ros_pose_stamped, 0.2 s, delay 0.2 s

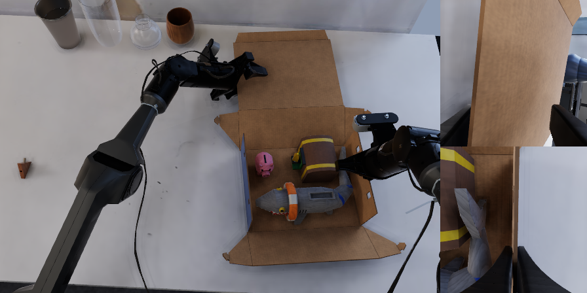R 340 -299 83, 21 2 -98, 11 -99 0, 3. L 575 -62 58, 31 -82 -48, 12 -47 88, 60. Camera -3 3 857, 44 1 -90, 5 -100 2
right_pose: {position: {x: 0.3400, y: -0.2986, z: 0.0827}, orientation: {x: -0.993, y: -0.055, z: -0.108, w: 0.005}}
right_gripper: {position: 0.0028}
left_pose: {position: {x: 0.5749, y: -0.0621, z: 0.0580}, orientation: {x: 0.850, y: 0.132, z: 0.104, w: 0.500}}
left_gripper: {position: 0.0599}

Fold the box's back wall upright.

right_pose: {position: {x: 0.3381, y: -0.2983, z: 0.0777}, orientation: {x: -0.993, y: -0.054, z: -0.104, w: 0.010}}
right_gripper: {position: 0.0000}
left_pose: {position: {x: 0.5721, y: -0.0603, z: 0.0641}, orientation: {x: 0.855, y: 0.109, z: 0.120, w: 0.493}}
left_gripper: {position: 0.0602}
